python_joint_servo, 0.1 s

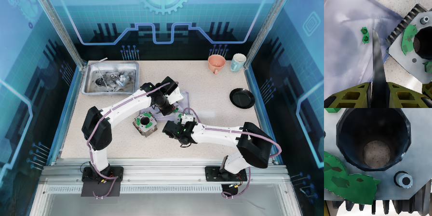R joints 62 86 49 -44 29 71, 197 -106 67, 48 -10 -87, -19 -98 1, 92. L joints -47 107 94 -54 3 11, 295 -27 155, 23 -31 -92, -86 -51 -4, 17. Camera -169 2 960, 50 1 -86, 0 -100 -1
right.servo_j([1.076, 1.508, 0.851, -0.761, 0.499, 1.231])
right.gripper.move(0.092)
left.servo_j([-0.825, 1.873, 1.636, -0.935, 0.049, 0.199])
left.gripper.move(0.017)

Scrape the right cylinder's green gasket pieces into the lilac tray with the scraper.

right.servo_j([1.149, 1.442, 0.902, -0.905, 0.504, 1.297])
right.gripper.move(0.093)
left.gripper.move(0.000)
